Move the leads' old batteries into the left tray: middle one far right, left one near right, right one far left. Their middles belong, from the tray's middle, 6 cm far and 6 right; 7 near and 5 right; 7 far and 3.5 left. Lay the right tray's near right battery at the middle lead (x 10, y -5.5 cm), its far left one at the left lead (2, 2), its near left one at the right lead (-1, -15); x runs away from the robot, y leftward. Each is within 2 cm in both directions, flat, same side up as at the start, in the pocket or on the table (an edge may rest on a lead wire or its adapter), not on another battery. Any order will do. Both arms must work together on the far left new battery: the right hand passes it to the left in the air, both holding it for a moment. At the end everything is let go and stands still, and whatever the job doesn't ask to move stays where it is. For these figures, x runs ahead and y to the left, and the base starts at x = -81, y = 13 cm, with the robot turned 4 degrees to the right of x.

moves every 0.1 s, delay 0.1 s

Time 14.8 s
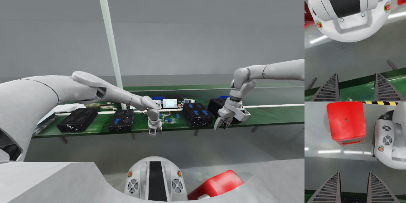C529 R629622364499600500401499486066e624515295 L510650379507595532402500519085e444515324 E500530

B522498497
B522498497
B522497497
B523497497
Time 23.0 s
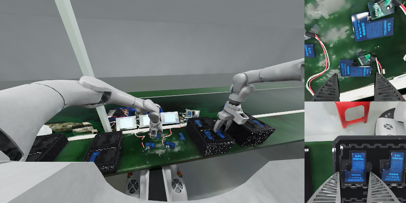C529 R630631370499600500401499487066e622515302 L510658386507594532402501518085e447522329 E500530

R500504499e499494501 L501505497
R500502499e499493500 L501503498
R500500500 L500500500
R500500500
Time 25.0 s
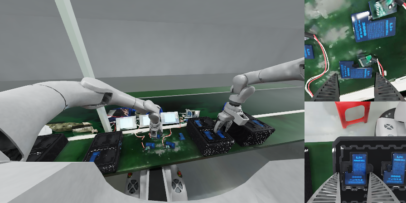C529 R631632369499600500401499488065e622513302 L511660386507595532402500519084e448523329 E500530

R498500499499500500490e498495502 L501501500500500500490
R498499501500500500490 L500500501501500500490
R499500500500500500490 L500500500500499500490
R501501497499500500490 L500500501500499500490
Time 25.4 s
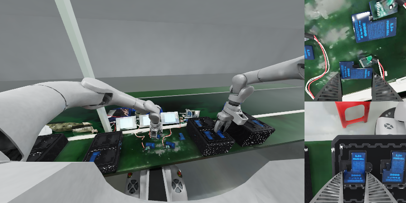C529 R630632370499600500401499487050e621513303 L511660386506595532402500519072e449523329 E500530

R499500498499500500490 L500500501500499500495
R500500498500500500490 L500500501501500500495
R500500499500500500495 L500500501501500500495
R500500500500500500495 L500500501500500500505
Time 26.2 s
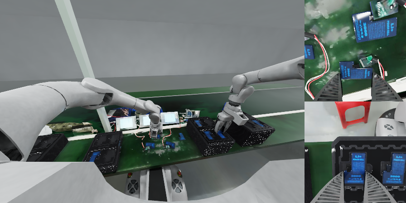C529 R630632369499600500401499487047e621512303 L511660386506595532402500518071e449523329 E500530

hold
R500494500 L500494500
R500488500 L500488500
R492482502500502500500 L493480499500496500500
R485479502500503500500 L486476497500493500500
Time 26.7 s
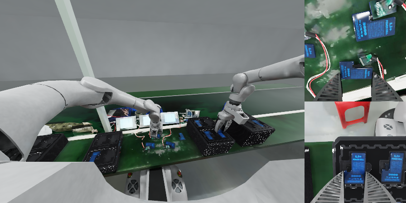C529 R630630369499600500401499488047e621511303 L510658386506595532402500518071e447522329 E500530

R469481505500509500500 L477476498501486499500
R457484508500514499500e491483507 L471477499501480499500
R449490508499518498500e489479509 L464480497501475499500
R444491515501521497500 L460481496501473500500
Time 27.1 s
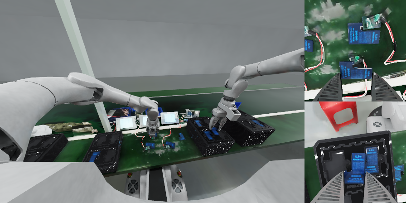C529 R615624370497600499400497504047e619507304 L501650383499595532400500498071e439518328 E500530

R436494516501524498500 L458483494501472500500
R432497514500527498500 L458483494501472499500
R432500513500527497500 L457485493501472499500e485486495
R436503511500525497500e486500514 L456486493500472500500e490483496
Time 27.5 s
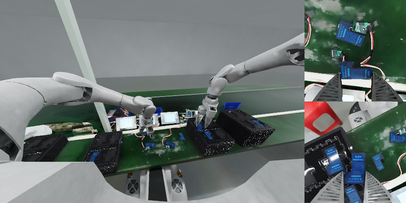C528 R590623375497600500407497536047e614500308 L485645380488595529408500461071e430516326 E500530

R441507511500523498500e485508516 L458483497502472500500
R443513506499524499500 L457485496502472500500
R443515507499523498500 L456489492500472500500e490487495
R441515508500523498500 L455489491500472500500e492484495
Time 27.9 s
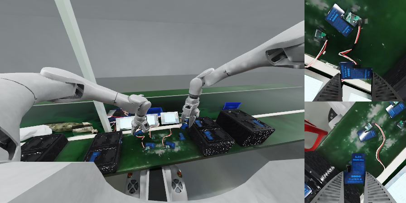C528 R564625379498600501425498566047e605501315 L467641376477595522429500430071e425513324 E500530

R442519507500523498500 L456486496502472500500
R443522506499523498500e461526525 L457488495502472500500
R444526508499523498500e458534524 L455492492501472500500
R447531505499524498500 L455494490500472500500e491489494
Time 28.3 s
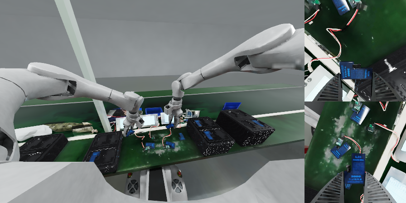C528 R539631383498600501450498587047e590507325 L450637373471595513460500408071e421509322 E500530

R448536504499524498500 L454496489500471500500e492489494
R449539505499523499500 L455491497502472501500
R460542503499519499500 L459495496501475501500
R471543500499515499500 L463500493501478500500
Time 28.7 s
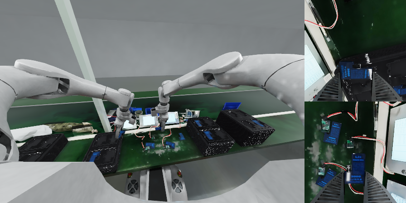C528 R518644386499600501482499598047e571523331 L433636370468595502496500400071e417507320 E500530

R483535498500510499500 L470505491500484500500e494497496
R490528497500505500500 L475508492500488500500e498496498
R495518498e492521495 L486503502501494500500
R497512499499501500500e495516496 L493503502
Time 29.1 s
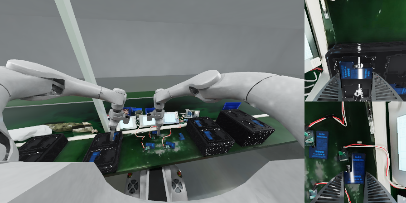C528 R512656387500600501493499600047e561535329 L422638366469595495515500401071e414508318 E500530

R501507497 L497502499
R501502499 L500502498
hold
hold
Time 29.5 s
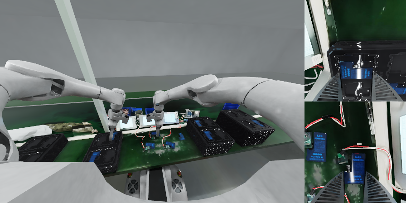C528 R511658386500600500495500600047e559539329 L420639367468595495517501401071e413508318 E500530

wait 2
R500503499 L501503499
R499505499501500501500 L501505498
R499505499 L501506498
R499505499 L502506498
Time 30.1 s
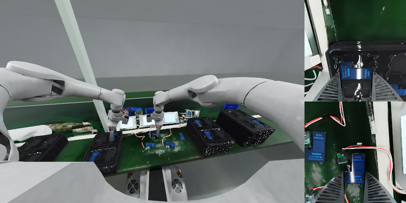C528 R511659386500600501494499600047e560540329 L420640366469595495517500401071e414509318 E500530

R498506499 L501506499e506499503
R498505500 L500506499e506498503
R498504500 L502502503
R499503500 L503500503
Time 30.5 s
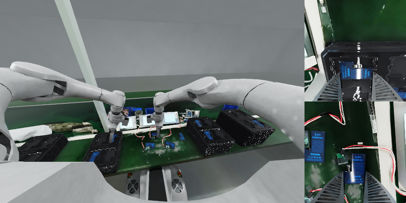C528 R511661386500600501495499600047e560541328 L420643365469595494518500402071e415509319 E500530

R498502500 L502501501
L502501501
L502501500
L502500500
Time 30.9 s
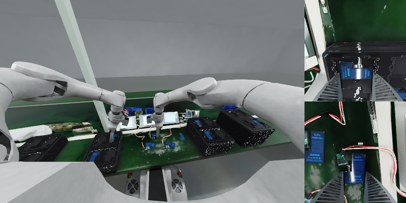C528 R511662386500600500495499600047e559541328 L420643366468595495518500402071e415509319 E500530

L502500500
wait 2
R500500500500501501514 L501500500500500500514
R500500500500501501511 L501500500500500500509
R500500499500500500508 L500500500500500500505
hold
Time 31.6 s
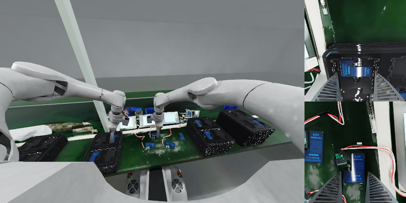C528 R511662386499600501495499600056e560541328 L421643366469595495517500401079e415509319 E500530

hold
hold
R501494500 L500494500
R501488500 L500488500
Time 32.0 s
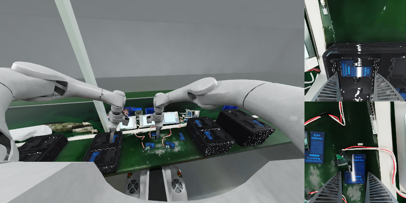C528 R511662386499600501495499600056e560541328 L421643366469595495517500401079e415509319 E500530

R506481501500497500500 L508485500500505500500
R510478500500493500500 L515485501500510500500
R521474498501487500500 L530488502501516500500
R530471496501484500500 L542491502501521500500
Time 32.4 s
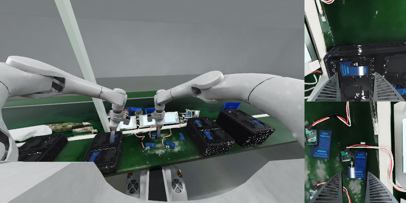C528 R513656384499600500487500599057e565534330 L425639365469595497508500400079e416505319 E500530

R539468496501481500500 L551495501501525501500e525488509
R543467495500479500500 L556498502501527501500e530489510
R545468493500479501505 L559499502500528500500
R545469492500479501505e548473483 L559501502500529500500
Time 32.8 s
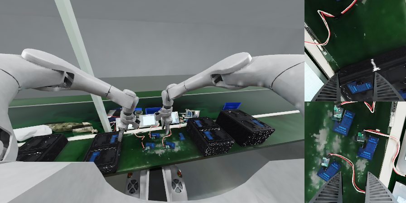C528 R529645382499600500461500592057e582520329 L446638365469595508475500403079e425501322 E500530

R546471491500479500505e546478480 L559503501501529500500
R547473490500479501500 L559504500501528500500
R548475490500479501500 L558505499500528500500
R548474490500479501500 L558505500500529501500
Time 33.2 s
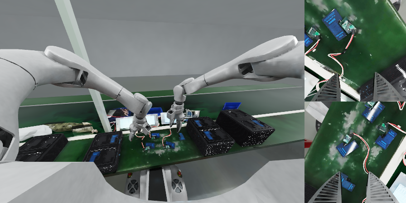C528 R548635378499600500435499576061e599511322 L470639366475595519440500420079e437500325 E500530

R548476490500479500505 L558506500500528501505
R548477490501478500505 L558506501501528500505
R549479489500478501500 L558508500501528500500
R548481489500479501500 L557509499500528500500
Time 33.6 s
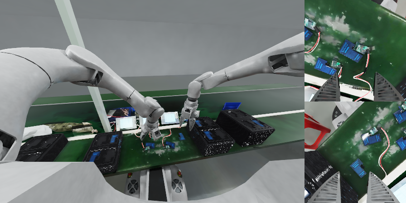C528 R568627374500600500414500552065e611506312 L493642366484595528414501450083e450500327 E500530

R551484490501479501500 L558511499500528500500e527510500
R551485489500479501500e520508478 L557512498500528501500e527512499
R552490488500479500500e517513481 L556515496500527501500
R552497486500480500500 L556516496500527500500
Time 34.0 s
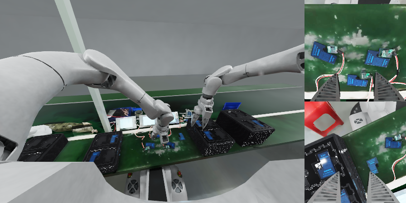C528 R588621371500600501403499523065e619507304 L516646366496595532401500486083e461503327 E500530

R544507486499483501500 L549516497500524500500
R536513488499485501500 L541516498500521501500
R523518489498489500500 L529515498500516501500
R512520490498492500500 L520514498500512500500
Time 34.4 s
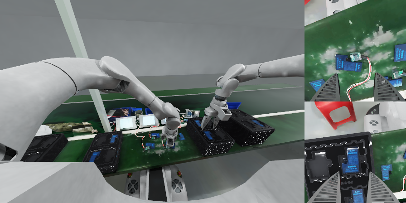C528 R604623368499600502400500498065e623513300 L535652365506594532402500518083e472508325 E500530

R505515495499495500500 L511511499500507500500
R502511496499497501500 L505508500500505500500
R501505497e499496501 L502504500e496507502
R502502497e499494501 Le495505502
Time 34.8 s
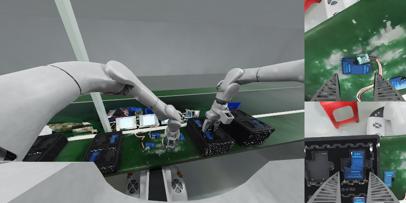C528 R606628366498600500400498491065e624516300 L539655364510595531404501528083e475511324 E500530

R501497506 L498501500
R500498505 L498501501
R501499503 L498500502
R501499503 L499500501
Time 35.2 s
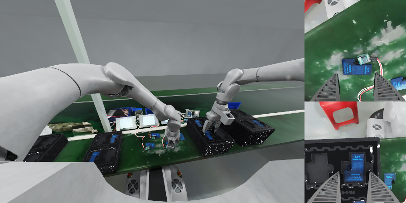C528 R606628366498600499400498491065e623515300 L539655364510595531404501528083e474512325 E500530

R501500502
hold
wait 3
R501502500 L500503500
R501505500 L500505500
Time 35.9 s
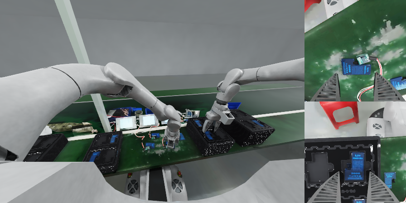C528 R606628366499600500400499491065e623515300 L539656364510595531404501528083e474512325 E500530

R500506499 L500506500
R500507499 L501507499
R500507499e498495502 L501507499
R500506499e498493502 L501505500
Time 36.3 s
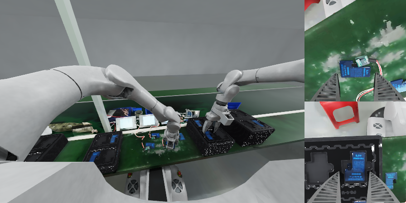C528 R607631366499600500400499491065e623515300 L538658364509595531404500528083e474514325 E500530

R499500504 L502503500e496507502
R499501502 L502503500e496508502
R500503500 L500504499
R500503499 L499503500
